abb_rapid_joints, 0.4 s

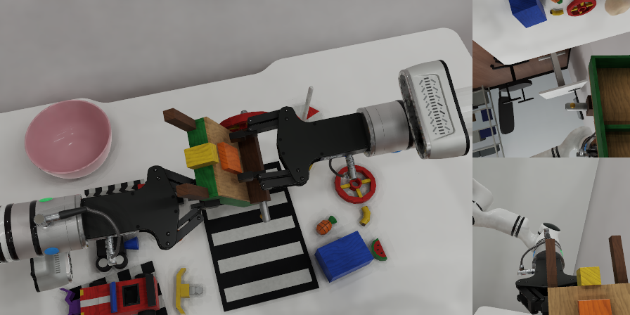R joints 31 104 -89 -56 117 82 -110, 360 -8 311, 8 99 -11, 97 -5 25, 42. L joints -27 -97 95 56 -123 -87 -65, 321 44 302, -1 -99 -15, 97 -5 26, 4. Camera 111 68 804, 45 -11 -89, -25 -97 0
T_ROB_R: MoveAbsJ [30.5,104.3,-88.8,-55.8,116.8,82.3,-110.0], vmax, fine, tool0;
T_ROB_R: g_MoveTo 41.9;
T_ROB_L: MoveAbsJ [-26.6,-97.3,95.1,56.0,-122.8,-87.2,-65.2], vmax, fine, tool0;
T_ROB_L: g_MoveTo 3.9;

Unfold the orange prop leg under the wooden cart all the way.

T_ROB_R: MoveAbsJ [30.5,104.5,-88.9,-56.1,116.7,82.1,-109.8], vmax, fine, tool0;
T_ROB_R: g_MoveTo 37.2;
T_ROB_L: g_MoveTo 0.0;
